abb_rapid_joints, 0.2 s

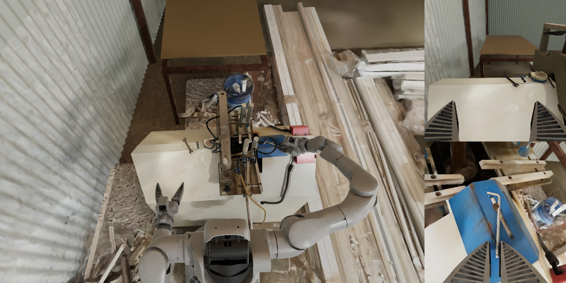R joints 61 -75 -143 -88 43 -3 32, 587 -370 10, 43 34 -84, 88 -38 30, 14. L joints 128 -4 -8 -164 -5 18 -7, 338 254 120, 93 -2 -37, -1 -100 1, 117. Camera -101 31 1326, 49 0 -87, -3 -100 -2
T_ROB_R: MoveAbsJ [61.4,-74.9,-143.0,-88.4,42.6,-2.8,32.0], vmax, fine, tool0;
T_ROB_R: g_MoveTo 14.1;
T_ROB_L: MoveAbsJ [128.0,-3.6,-8.3,-163.9,-5.2,17.7,-6.9], vmax, fine, tool0;
T_ROB_L: g_MoveTo 117.3;

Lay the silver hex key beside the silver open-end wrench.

T_ROB_R: MoveAbsJ [62.7,-75.1,-143.1,-89.2,41.9,-3.9,32.4], vmax, fine, tool0;
